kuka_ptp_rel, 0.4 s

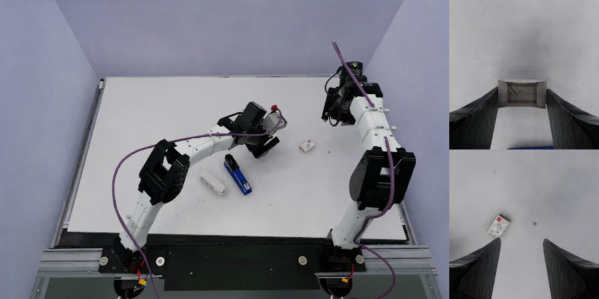R joints -6 105 96 -52 7 11, 428 -357 159, 48 -17 -86, -31 -95 1, 54. L joints -44 130 105 -24 13 13, 383 -117 59, 30 -61 -73, -90 -44 0, 54. Camera -157 10 951, 51 1 -86, -1 -100 -1

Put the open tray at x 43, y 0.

R: PTP_REL {A1 12.85, A2 5.38, A3 5.47, A4 -4.80, A5 -1.40, A6 -0.25}
R: GRIP(53.4)
L: PTP_REL {A1 10.66, A2 -6.56, A3 -10.71, A4 3.47, A5 1.61, A6 2.22}
L: GRIP(43.4)
